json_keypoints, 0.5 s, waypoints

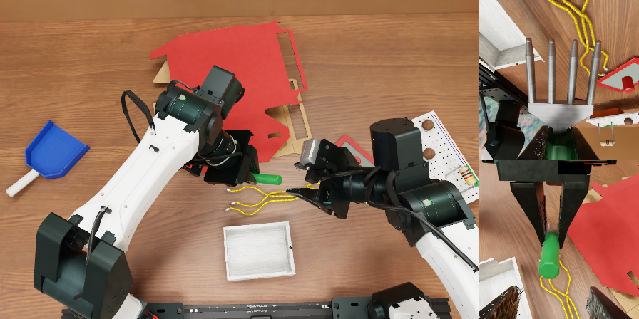R 229 -71 234, 27 77 -58, 94 -34 -1, 42. L 251 5 185, -20 -53 -83, 94 -34 -2, 16. Camera 29 36 910, 33 -1 -94, -3 -100 0
{"right": {"points": [196.8, -163.4, 303.3, 200.2, -60.5, 234.3, 258.6, -81.3, 234.0]}, "left": {"points": [275.0, 68.4, 284.3, 267.9, -0.8, 184.9, 233.6, 11.4, 185.4]}}

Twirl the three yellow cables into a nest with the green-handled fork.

{"right": {"points": [194.0, -161.9, 300.5, 198.5, -59.3, 231.4, 255.4, -80.3, 230.5]}, "left": {"points": [277.9, 67.0, 284.8, 263.1, -1.0, 186.5, 244.2, 5.6, 186.8]}}
